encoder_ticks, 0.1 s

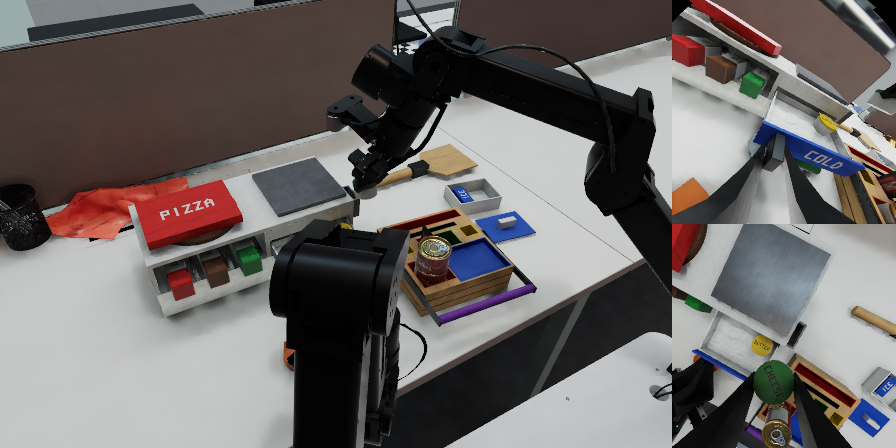R joints 35 136 147 -77 2 9, 432 15 177, 33 23 -92, 47 -88 -5, 41. L joints -41 109 17 83 -42 -32, 339 154 68, 98 0 -19, 8 -89 44, 19. Camera -113 349 631, 68 -35 -65, -45 -89 0
2450,3597,3721,1177,2074,2150,41,1581,3287,2245,2992,1571,1689,19

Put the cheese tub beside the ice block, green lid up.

2396,3562,3709,1128,2136,2313,0,1581,3287,2245,2992,1571,1689,0
